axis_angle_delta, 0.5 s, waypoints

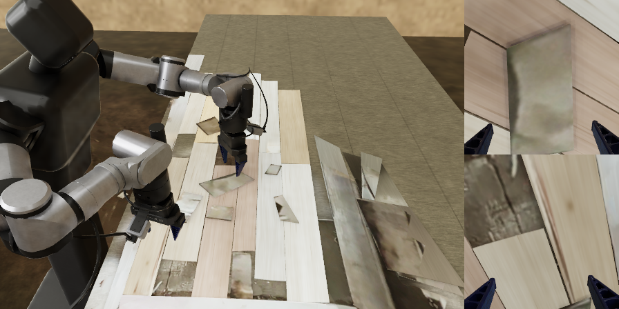R 314 -195 96, 0 0 -100, -96 27 0, 77. L 472 137 71, 1 0 -100, 56 -83 1, 84. Camera 565 -887 875, -7 80 -59, 100 8 -1

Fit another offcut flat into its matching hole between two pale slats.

right position: 0.0 0.0 0.0; gripper: 7.6
left position: -0.7 -0.4 -5.6; rotation: 0.28 0.82 -0.50 0.5; gripper: 8.5
